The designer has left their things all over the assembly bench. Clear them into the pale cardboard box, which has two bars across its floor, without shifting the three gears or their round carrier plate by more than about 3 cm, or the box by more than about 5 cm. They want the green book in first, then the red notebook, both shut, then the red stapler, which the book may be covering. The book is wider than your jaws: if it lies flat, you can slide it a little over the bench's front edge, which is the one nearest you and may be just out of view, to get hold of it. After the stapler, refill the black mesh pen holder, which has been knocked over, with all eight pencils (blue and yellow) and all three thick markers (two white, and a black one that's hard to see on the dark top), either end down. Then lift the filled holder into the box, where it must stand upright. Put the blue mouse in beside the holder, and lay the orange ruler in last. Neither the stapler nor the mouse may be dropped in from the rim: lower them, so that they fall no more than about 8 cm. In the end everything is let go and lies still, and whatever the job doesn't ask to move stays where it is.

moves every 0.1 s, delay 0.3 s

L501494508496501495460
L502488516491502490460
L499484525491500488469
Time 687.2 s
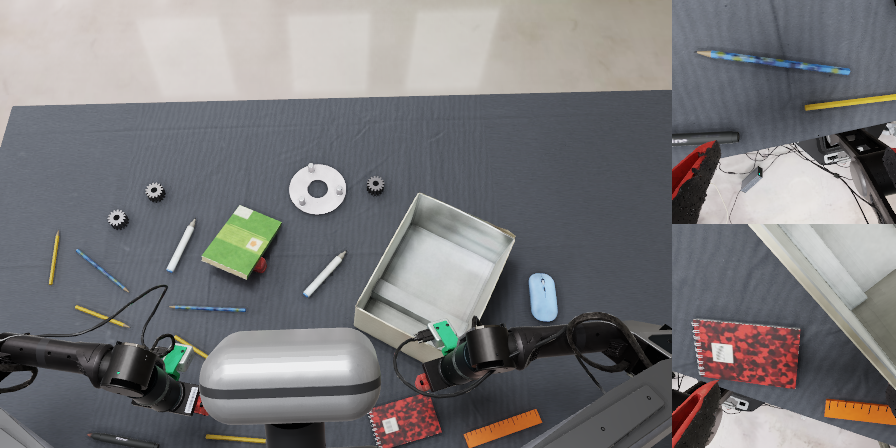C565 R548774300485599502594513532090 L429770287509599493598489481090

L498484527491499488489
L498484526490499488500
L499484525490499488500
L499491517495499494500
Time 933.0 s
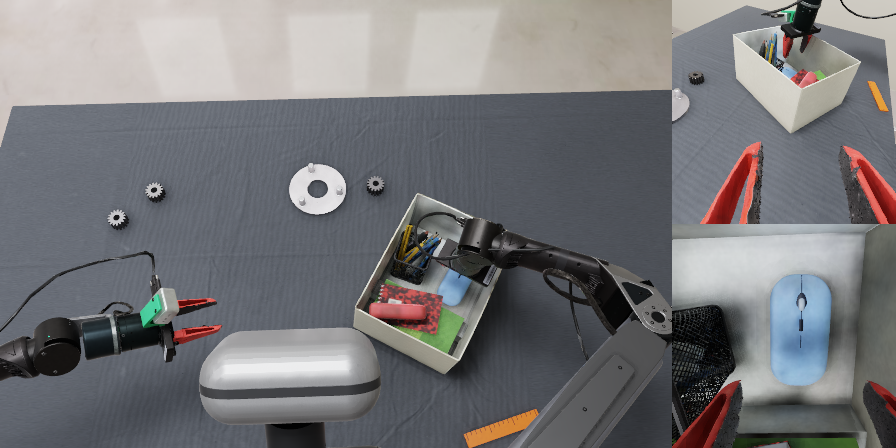C565 R563777356509599515587500450066 L448732319589534529535490407039

R517472464493513509492
R517472465493514509500
R515471466493513510500
R514471466493513510500
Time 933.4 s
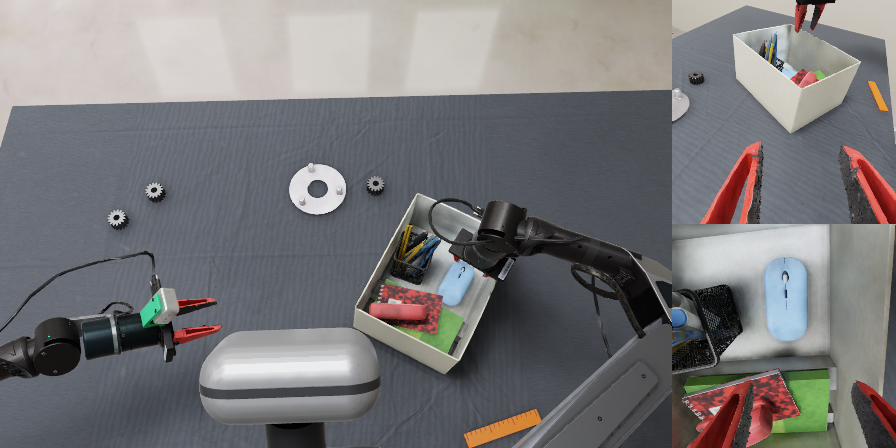C565 R565759349503600509582502443053 L448732319589534529535490407039

R515472465493514510500
R515472465494513509500
R515472465494513509500
R514472465493513510500
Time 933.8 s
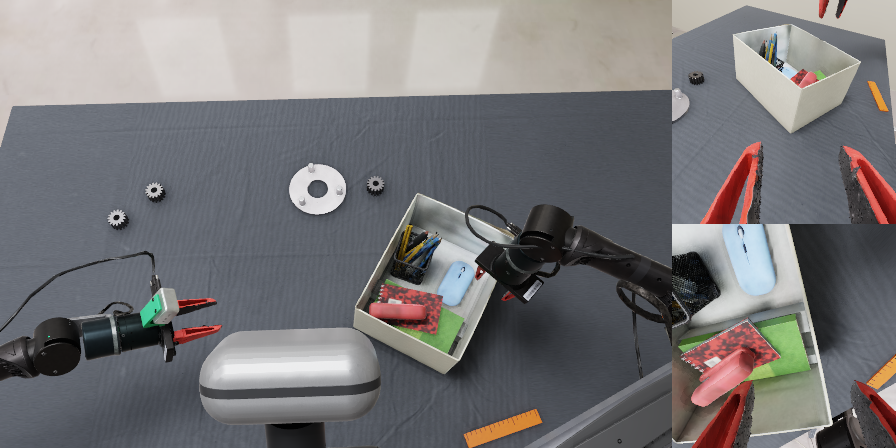C565 R570749335490600498571505430053 L448732319589534529535490407039

R511483478496509506500
R507493492499504502500
R502499499
hold
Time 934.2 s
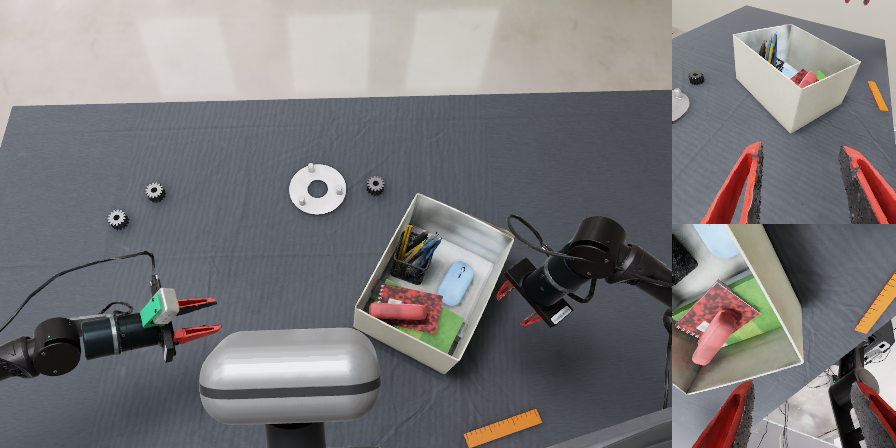C565 R575739322477597491558506419053 L448732319589534529535490407039

hold
R501502499
R501512498499502501500
R501525496498505503500
R502539491497507504500
R504548485497508505500
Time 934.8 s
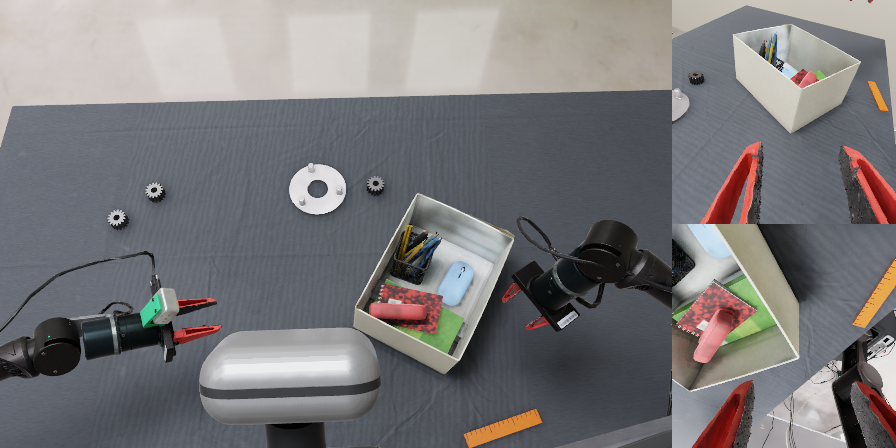C565 R576738321476597491556506417053 L448732319589534529535490407039

R507555479497508505500
R511558471496509503500
R513557464495510502500
R515554458496509501500
